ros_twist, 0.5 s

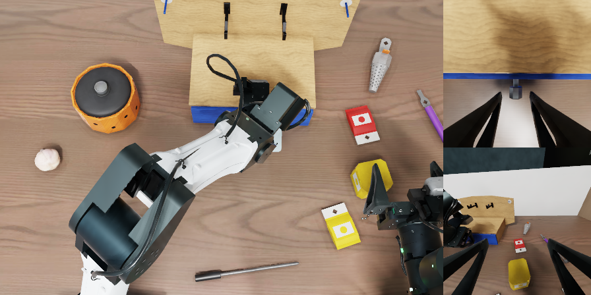R 242 -245 193, 100 5 -7, 5 -100 -3, 91. L 374 -8 56, 50 -1 -87, -1 -100 0, 45. Camera 11 34 915, 35 2 -94, 1 -100 -2

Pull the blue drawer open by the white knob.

right_twist: {linear: {x: 0.000, y: 0.000, z: 0.000}, angular: {x: 0.00, y: 0.00, z: 0.00}}
right_gripper: {position: 0.091}
left_twist: {linear: {x: 0.012, y: 0.000, z: -0.018}, angular: {x: 0.00, y: 0.00, z: 0.00}}
left_gripper: {position: 0.045}
